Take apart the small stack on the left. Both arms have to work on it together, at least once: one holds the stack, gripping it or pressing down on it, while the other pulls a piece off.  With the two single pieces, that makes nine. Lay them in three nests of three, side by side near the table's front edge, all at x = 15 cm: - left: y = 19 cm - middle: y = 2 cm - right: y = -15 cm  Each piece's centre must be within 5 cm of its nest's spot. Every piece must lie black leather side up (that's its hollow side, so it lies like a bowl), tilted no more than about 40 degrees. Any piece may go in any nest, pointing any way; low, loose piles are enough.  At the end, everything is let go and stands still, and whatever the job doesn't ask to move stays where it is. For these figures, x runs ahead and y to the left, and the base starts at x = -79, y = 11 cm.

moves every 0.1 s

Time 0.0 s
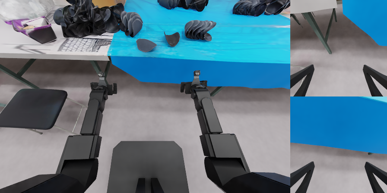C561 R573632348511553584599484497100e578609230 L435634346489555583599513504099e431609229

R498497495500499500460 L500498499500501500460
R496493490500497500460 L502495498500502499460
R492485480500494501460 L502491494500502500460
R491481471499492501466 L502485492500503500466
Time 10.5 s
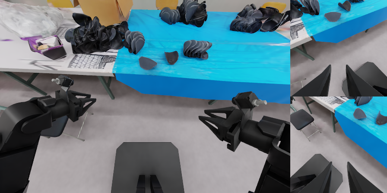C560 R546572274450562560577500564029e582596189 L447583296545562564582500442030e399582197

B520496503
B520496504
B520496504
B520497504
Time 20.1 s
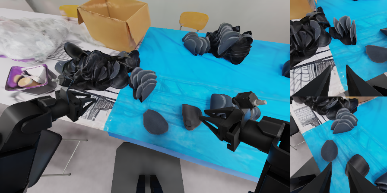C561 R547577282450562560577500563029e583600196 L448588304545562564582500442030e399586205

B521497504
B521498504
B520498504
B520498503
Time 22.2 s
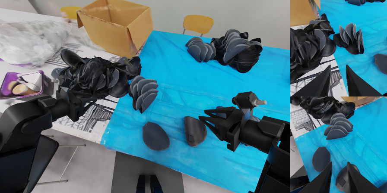C561 R546575274449562559576500565029e584599190 L448585294547559566580503440032e400585195

L512502494507508502511
L514504494509511503506
L516508492510512503500
L515513494510512503500
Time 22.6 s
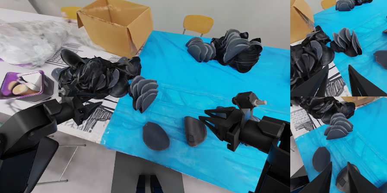C561 R546575274449562559576500565029e584599190 L454585292555550567568520429039e400584193

L515517492509513502500
L515519494509512501500
L515520494509512501500
L516519494510512501500
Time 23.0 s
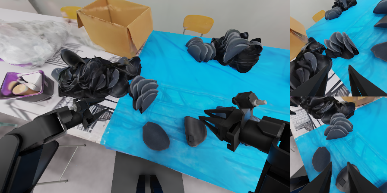C561 R546575274449562559576500565029e584599190 L461592289567542562550537421039e404587191

L515517495510512501500
L515515496510512500500
L516513497511512501500
L518512496511512501500
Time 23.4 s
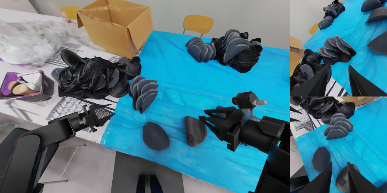C561 R546575274449562559576500565029e584599190 L466598287576535555532553422040e407589191

L521513493511514501500
L520515492511514501500
L518518491510515503500
L515519491509515504500
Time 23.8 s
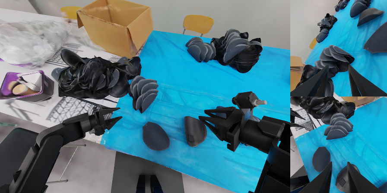C561 R546575274449562559576500565029e584599190 L474603285585527544515568429040e403588195

L516519491509515503500
L516518494511514504500
L516519493510514504500
L516518493510514503500
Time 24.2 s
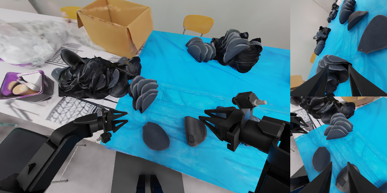C561 R546575274449562559576500565029e584599190 L480609282592525531498581441040e399586201

L514519494511514504500
L513520494511514504500
L513520494510514504500
L511520495510514504500
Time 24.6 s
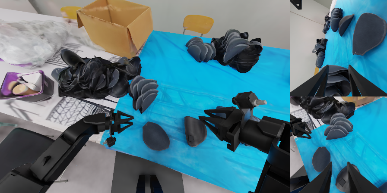C561 R546575274449562559576500565029e584599190 L486615279596524516484590459040e398587208

L510520495511514504500
L507521496511513505500
L507521496511513504500
L504514499505508503500
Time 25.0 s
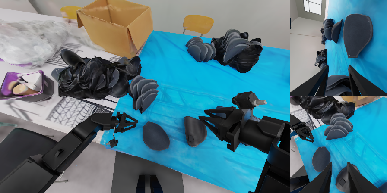C561 R546575274449562559576500565029e584599190 L490620278596527503474594479040e398588215

L503514499504506503500
L505512497508509502500
L506514498506509502500
L504509501503504502500
